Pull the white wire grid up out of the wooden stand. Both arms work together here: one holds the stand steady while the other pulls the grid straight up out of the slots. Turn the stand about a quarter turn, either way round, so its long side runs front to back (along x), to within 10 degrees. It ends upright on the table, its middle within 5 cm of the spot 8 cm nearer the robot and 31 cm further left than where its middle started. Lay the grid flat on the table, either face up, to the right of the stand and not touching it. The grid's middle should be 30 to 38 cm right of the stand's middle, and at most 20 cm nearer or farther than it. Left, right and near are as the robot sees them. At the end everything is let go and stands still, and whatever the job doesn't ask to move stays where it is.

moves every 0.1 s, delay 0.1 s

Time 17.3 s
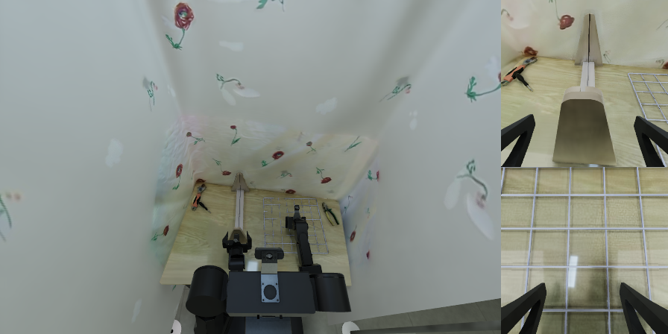C550 R571792391500580559600501499073e589780290 L486759357497526596600501503099e454778250

R505494494504501499500 L499493490e496498495
R505494495504500499500e508499491 L500493491
R504494493504500499500e508499491 L498492491
R505495494504501499500 L498494490
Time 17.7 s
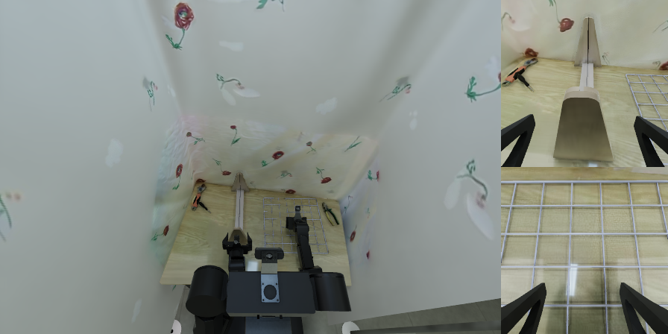C550 R572788390501576565600500499073e589781287 L487757355497526597600500503099e453778249

R501496494503500500500 L498494490
R500497494503500500500 L499494491
R501496495503500500500 L499494491
R501499495 L499495494
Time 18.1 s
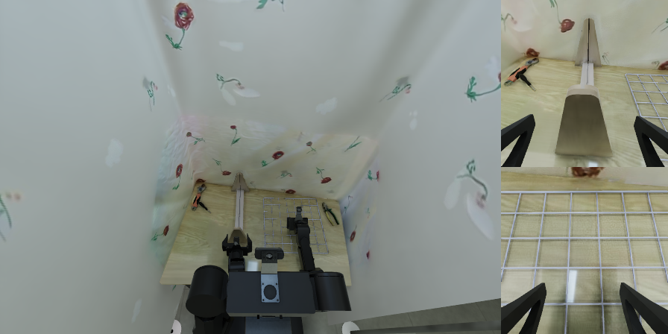C550 R572785389501572569600500498073e590780285 L487756353497526597600500503099e453777247

R502501497 L498497495e499499498
R503502497 L498497496
R503503497 L499497497
R503503497 L498496498
